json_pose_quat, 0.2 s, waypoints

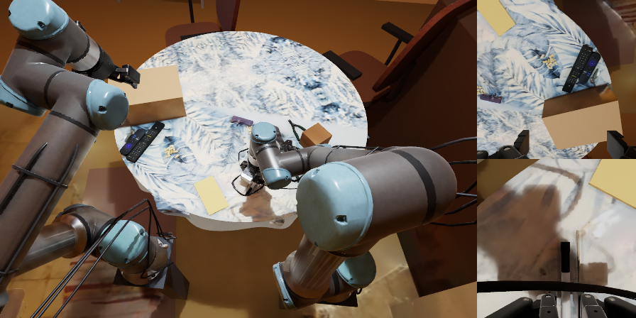R 320 -46 23, 0 0 -100, 49 87 0, 22. L 376 366 425, 47 0 -88, -2 100 -1, 87. Camera -177 4 952, 54 2 -84, 8 -100 3
{"right": {"position": [0.320, -0.046, 0.023], "rotation": [0.000, 0.254, 0.967, 0.002], "gripper": 0.022}, "left": {"position": [0.376, 0.366, 0.425], "rotation": [0.240, -0.010, 0.971, 0.000], "gripper": 0.087}}

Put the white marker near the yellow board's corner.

{"right": {"position": [0.319, -0.046, 0.019], "rotation": [0.000, 0.255, 0.967, 0.002]}}
